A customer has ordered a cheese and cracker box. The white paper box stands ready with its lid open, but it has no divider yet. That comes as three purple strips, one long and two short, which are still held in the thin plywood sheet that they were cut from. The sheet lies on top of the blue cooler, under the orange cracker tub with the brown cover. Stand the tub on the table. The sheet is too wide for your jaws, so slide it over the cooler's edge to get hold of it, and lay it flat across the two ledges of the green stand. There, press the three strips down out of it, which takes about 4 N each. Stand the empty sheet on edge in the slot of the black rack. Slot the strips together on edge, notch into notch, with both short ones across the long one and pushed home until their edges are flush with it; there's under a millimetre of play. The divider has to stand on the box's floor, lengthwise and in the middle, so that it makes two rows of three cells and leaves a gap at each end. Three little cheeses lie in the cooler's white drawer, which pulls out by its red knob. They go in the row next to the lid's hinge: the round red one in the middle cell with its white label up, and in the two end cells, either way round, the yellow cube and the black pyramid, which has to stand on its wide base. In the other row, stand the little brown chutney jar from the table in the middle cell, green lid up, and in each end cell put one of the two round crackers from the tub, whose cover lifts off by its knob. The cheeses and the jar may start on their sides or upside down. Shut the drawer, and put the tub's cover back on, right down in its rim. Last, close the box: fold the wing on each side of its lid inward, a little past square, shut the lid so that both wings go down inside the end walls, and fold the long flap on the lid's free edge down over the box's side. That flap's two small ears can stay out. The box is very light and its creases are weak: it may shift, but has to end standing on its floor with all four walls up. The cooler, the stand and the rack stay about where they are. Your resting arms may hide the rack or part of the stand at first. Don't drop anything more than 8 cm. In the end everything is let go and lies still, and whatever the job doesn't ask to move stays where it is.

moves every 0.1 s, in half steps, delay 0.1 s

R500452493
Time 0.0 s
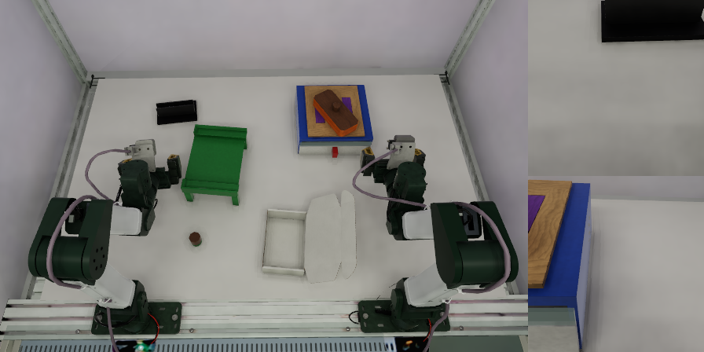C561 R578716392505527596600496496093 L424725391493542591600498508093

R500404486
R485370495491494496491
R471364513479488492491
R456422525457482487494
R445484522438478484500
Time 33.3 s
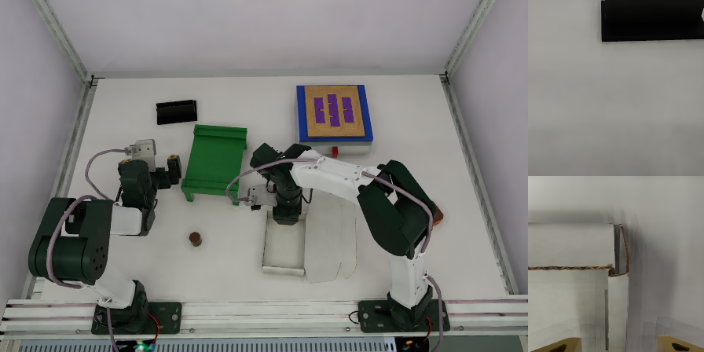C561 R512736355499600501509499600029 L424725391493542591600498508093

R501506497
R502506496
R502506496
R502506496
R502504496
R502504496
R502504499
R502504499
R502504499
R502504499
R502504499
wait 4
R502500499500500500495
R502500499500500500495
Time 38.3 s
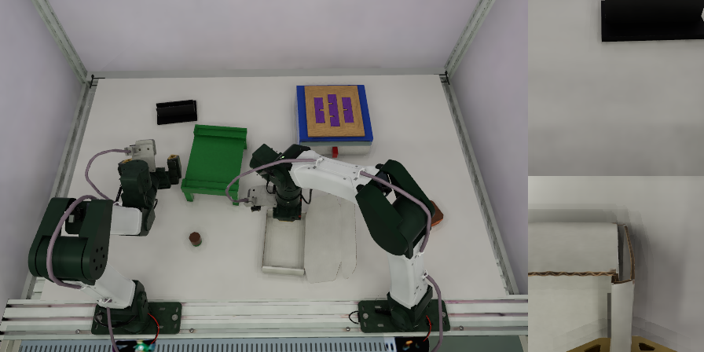C561 R512736355500600500509500600005 L424725391493542591600498508093

R507494493501526502500
R510496489501536502500
R513496487501542502500
R516496483501544502500
R514494484501546502500
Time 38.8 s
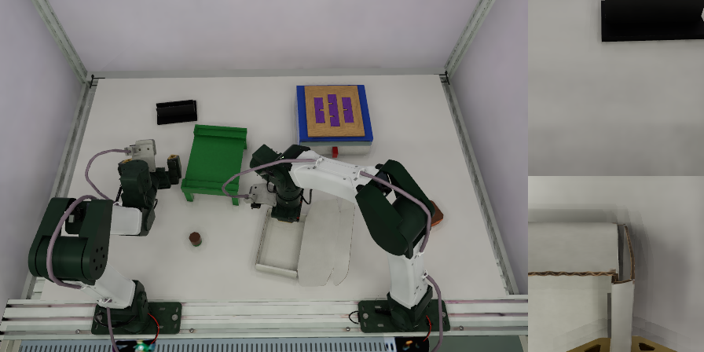C561 R513737354501600499525501597005 L424725391493542591600498508093

R514490484504546502500
R515490486504548502500
R517490485504548502508
R516490488504548502500
R516490488505548504500
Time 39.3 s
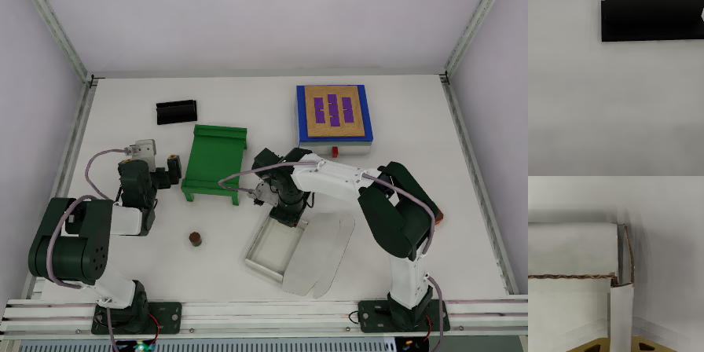C561 R515737351502600498549501587005 L424725391493542591600498508093

R516490488505548504500
R514490489507548503500
R513490490508550505500
R511490491508550505500
R511490491508548505500
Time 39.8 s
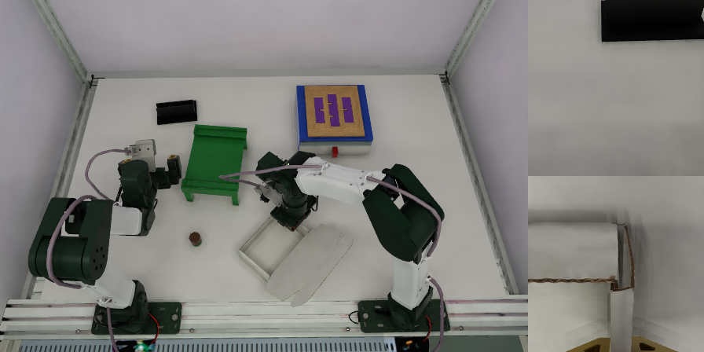C561 R517737348502600497570501571005 L424725391493542591600498508093

R509490492508548505500
R509490492508548505500
R510490494508548505500
R510488494508548505500
R510490494509548506500
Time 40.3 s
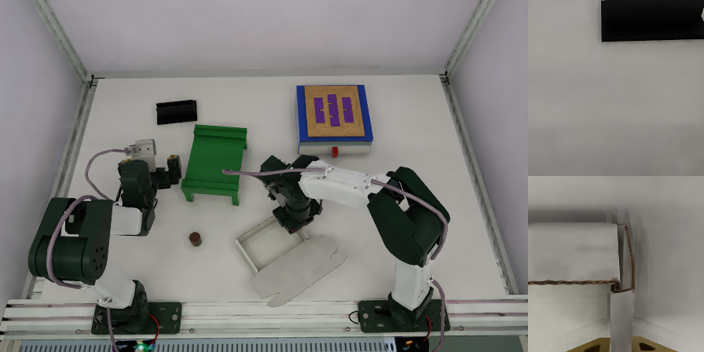C561 R519737346503600496586499551005 L424725391493542591600498508093

R510490494509548506500
R509490492509548506500
R507490496509548506500
R506490494509548506500
R507490493509550506500
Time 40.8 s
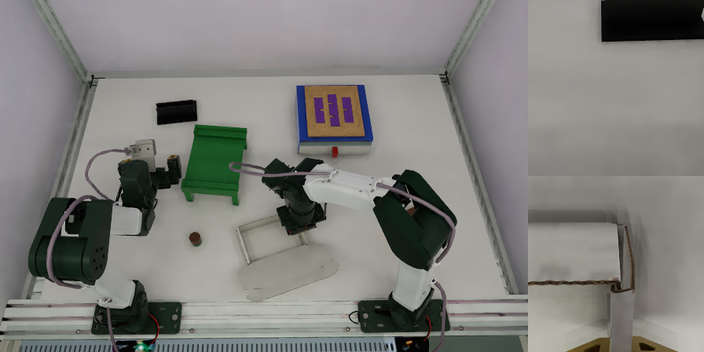C561 R521737344503600496596498527005 L424725391493542591600498508093

R507490493509550506500
R508490495509550506500
R504494500509536506500
R503498501509524506500
R500498504509514506500
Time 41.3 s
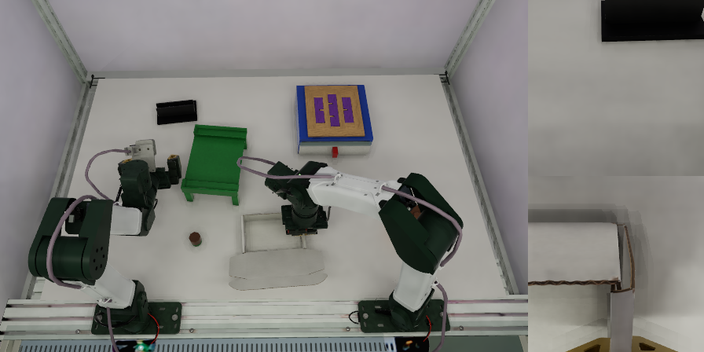C561 R522737342502600496600498505005 L424725391493542591600498508093

R500496504509510506500
R500494504508506505500
R501494506508506505500
R501494506509506504500
R501494506509506504500
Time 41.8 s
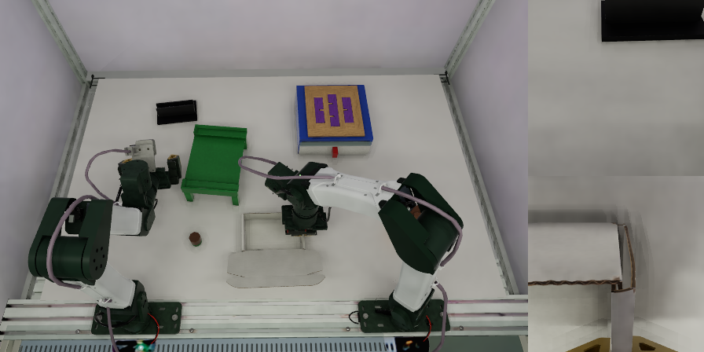C561 R522737342502600496600498503005 L424725391493542591600498508093

R501494506508504505500
R501494506508504505500
R501494506508504505500
R501494506508504505500
R501494506508504505500
R501494506509504504500
R501494506509504504500
R501494506509504504500
R501494506508504505500
R501494506508504505500
R501494506508504505500
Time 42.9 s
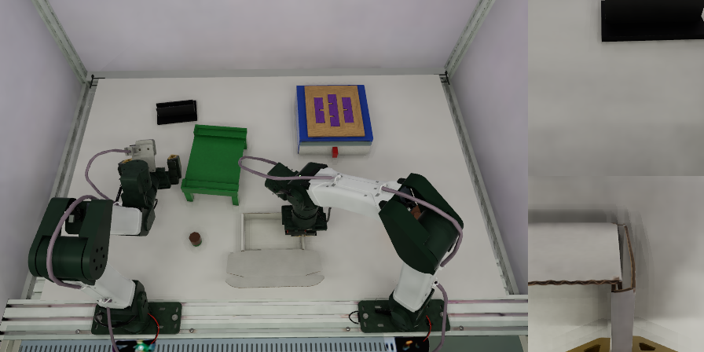C561 R522737342502600496600498502005 L424725391493542591600498508093

R501494506508502505500
R501494506508502505500
R503496505508502505500
R503494505507502503500
R503496505507502503500
R503496505507502503500
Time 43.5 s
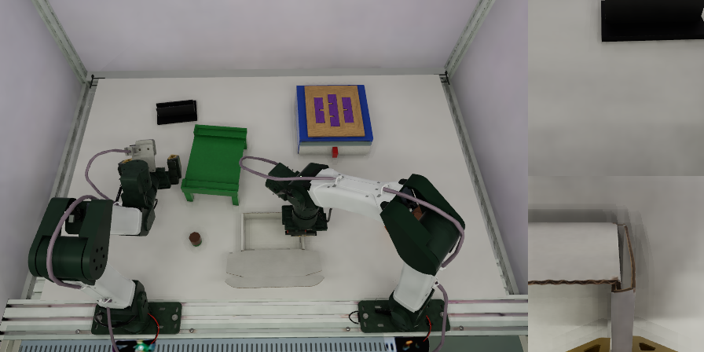C561 R522737342501600497600499502005 L424725391493542591600498508093

R503496505507502503500
R503496505507502503500
R503496505507502503521
R503496505507502503521
R501494506506502501513
R501496506
R501498506
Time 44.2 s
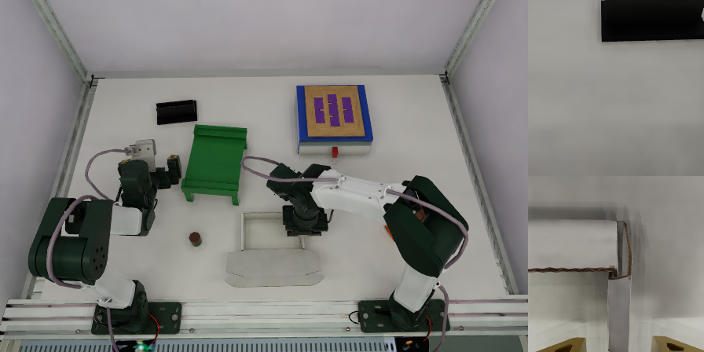C561 R522736342499600498600501501026 L424725391493542591600498508093

R503498505
R503498505
R503500505
R503498505
R503498505
R503498505
R503498505
R503498505
R503500505
R502498503
R502498503
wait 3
R501488502
R501478502
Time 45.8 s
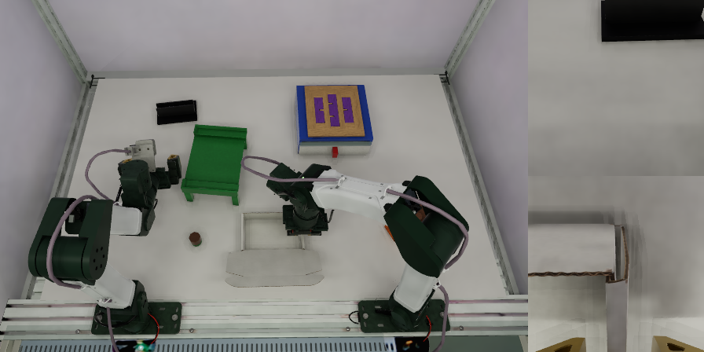C561 R522736342500600499600500501026 L424725391493542591600498508093

R501468502
R500462500
R500458500
R503458498
R505430497
